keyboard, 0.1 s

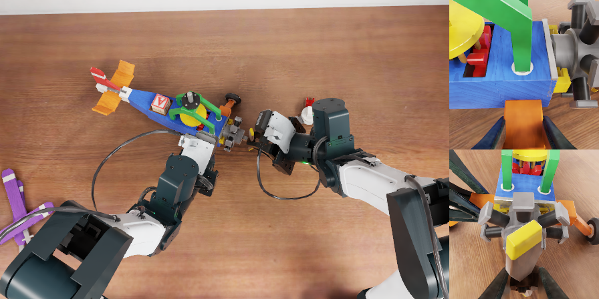R 59 814 331, -79 49 35, 36 -8 93, 21. L -46 841 316, 33 51 80, 92 1 -38, 26. Camera 904, -1 93 36, 100 1 0

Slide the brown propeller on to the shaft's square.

R> a2 w1 x21 L> x26
